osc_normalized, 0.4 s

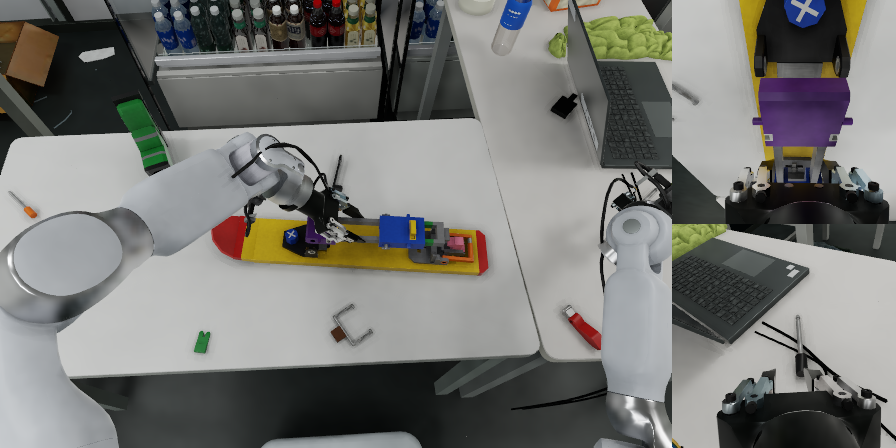R 630 -609 64, 53 -50 -69, -77 -62 -14, 32. L 581 -27 85, -6 -71 -70, 100 -8 -1, 48. Camera 168 37 896, 47 -1 -88, -3 -100 0

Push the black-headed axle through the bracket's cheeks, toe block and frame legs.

[-0.028, -0.047, -0.051, -0.026, 0.181, -0.019, 0.32, -0.001, -0.002, -0.003, 0.000, 0.000, 0.000, 0.25]
